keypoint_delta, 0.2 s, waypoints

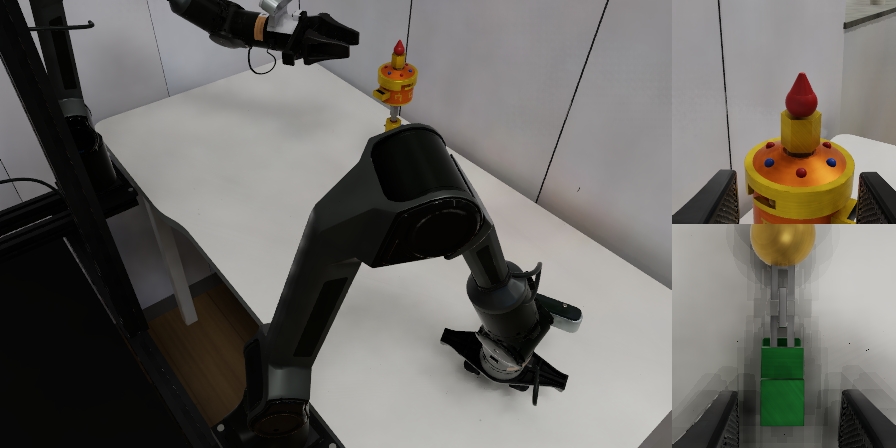R 236 686 415, 19 93 33, 89 -1 -46, 35. L 20 392 836, 94 -1 -34, -34 1 -94, 41. Camera 702, 0 69 72, 100 0 0

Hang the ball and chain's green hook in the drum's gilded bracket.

R500499501502500500494501505 L500500500499500496502500504
